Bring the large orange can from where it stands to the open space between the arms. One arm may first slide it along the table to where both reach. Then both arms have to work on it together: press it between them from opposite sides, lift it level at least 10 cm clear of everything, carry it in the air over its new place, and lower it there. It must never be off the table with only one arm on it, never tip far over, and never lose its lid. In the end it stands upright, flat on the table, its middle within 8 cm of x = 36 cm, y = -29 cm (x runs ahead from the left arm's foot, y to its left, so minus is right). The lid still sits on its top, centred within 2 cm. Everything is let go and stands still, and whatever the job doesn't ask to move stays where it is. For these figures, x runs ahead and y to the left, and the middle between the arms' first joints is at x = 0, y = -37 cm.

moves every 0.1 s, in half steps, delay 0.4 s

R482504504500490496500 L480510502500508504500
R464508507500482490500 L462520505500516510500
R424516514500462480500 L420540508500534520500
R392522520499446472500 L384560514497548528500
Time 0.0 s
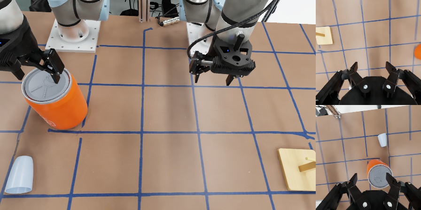C561 R427617329499600493400499506088 L545625339502600492400502507088

R369532525495432466500 L356574517495560534500
R357540529493424460500 L340582519491568538500
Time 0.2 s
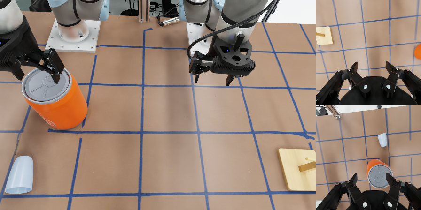C561 R426617329500600493400500505088 L544625339501600492400501508088

R355548531489422458500 L330586521487572540500
R359552531485420456500 L326588521485572542500
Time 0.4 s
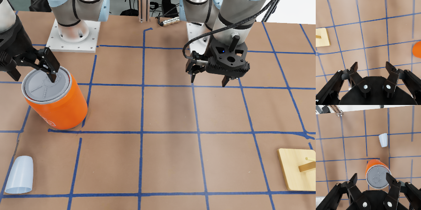C561 R422618330504600494400504496088 L539628339496600492401497515088

R365560533479420456500 L324588522481572544500
R373566533477422456500 L324588522479572544500
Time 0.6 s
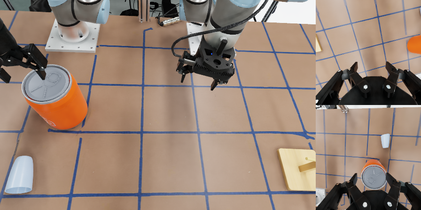C561 R411621332515599495404514478088 L528634341485599492406488532088

R385578534473422455500 L324588522475570544500
R395586534469424453500 L323588524471568543500
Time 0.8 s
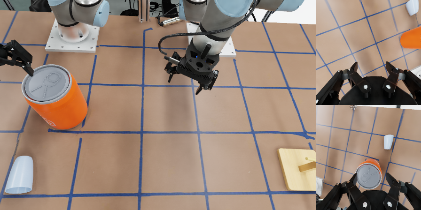C561 R403624333525597496410521461088 L517639342476597493413482546088

R409596534465426453500 L323588524467566543500
R419602534461428453500 L323586524465566543500
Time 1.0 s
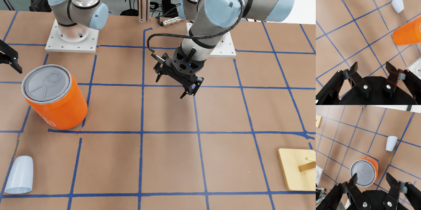C561 R395628335534594497420527446088 L507644343466594493423476559088

R435614535457430453500 L323586524461564543500
R449622535455432451500 L323586524459562543500
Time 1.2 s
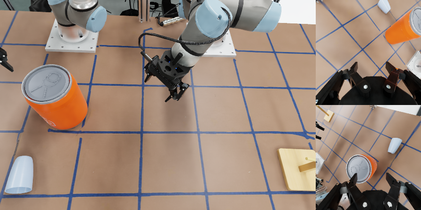C561 R390632337541591497430530436088 L499648344459591493431474568088

R467634535451434451500 L323586524457560545500
R483644536449438451500 L323588526453558545500
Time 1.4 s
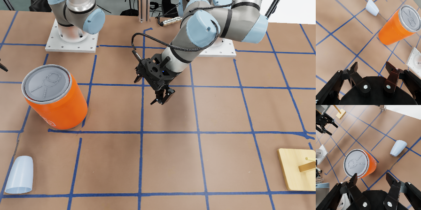C561 R384637339550586498444531423088 L488654345450586494444473578088

R499644534451444455500 L337582525455552541500
R511640532453450457500 L350576523457546539500
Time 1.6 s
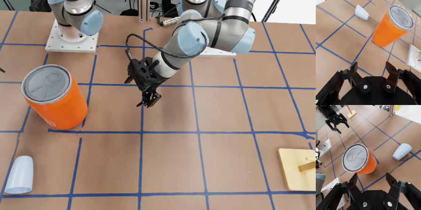C561 R380646341561579499463528411088 L475660346439579494461476589088

R519622528461460465500 L378562522463536531500
R522604522467470471500 L400550516469528525500
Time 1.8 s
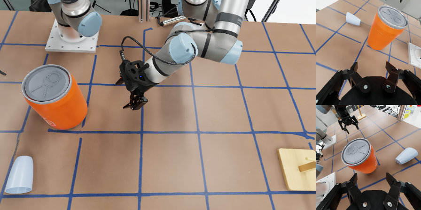C561 R378652343567574500474523406088 L467664347433574495471480594088

R520576516474478479500 L428534511478520520500
R516556512482486486500 L448522507484514514500
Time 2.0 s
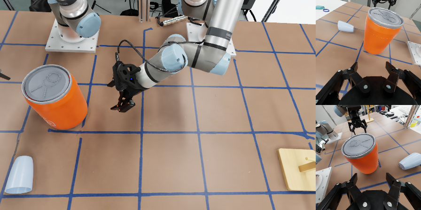C561 R379663345575566501490513401088 L455670349425566496485489598088

R510534508488492490500 L468514505490508510500
R506520504494496494500 L482506502494506506500
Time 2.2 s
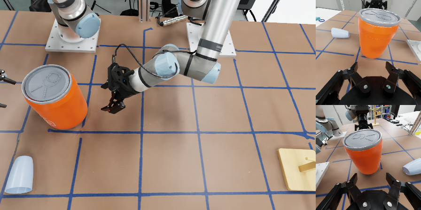C561 R380670347579561502498506400088 L449674350421562496491495599088

R504512502 L490502502
R502506502 L494500500
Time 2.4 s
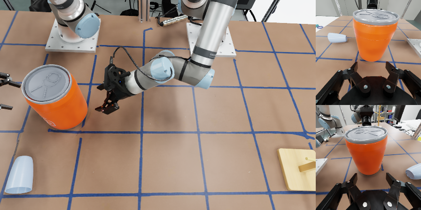C561 R381673347580559502501503400088 L446675350420559497494498600088

hold
hold
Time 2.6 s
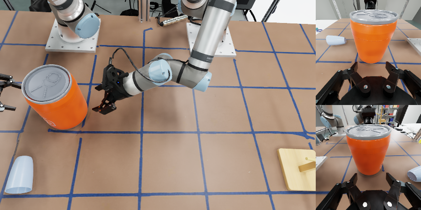C561 R382675348582558502503501400088 L444676350418558497496500600088

hold
hold
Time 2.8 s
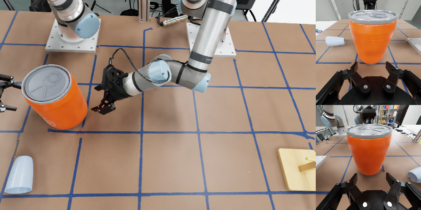C561 R382675348582557502503500400088 L444676350418558497496500600088

hold
hold
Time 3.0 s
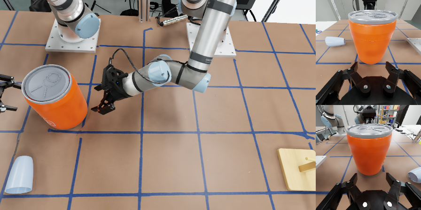C561 R382675348582557502503500400088 L443676350418557497497500600088

hold
R518496502 L482498502
R534494507 L462496503
R558492509 L438494505
R576490510 L420494504
R574492509 L422494504
R566494507 L430496503
R550494505 L448498501
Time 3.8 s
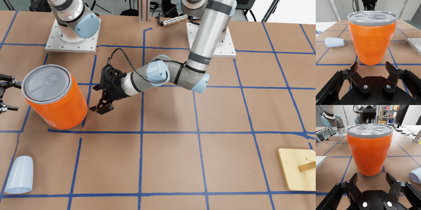C561 R384675349582557502503500400088 L441675351418557497497500600088

R534496503 L464498501
R522496500 L480500500
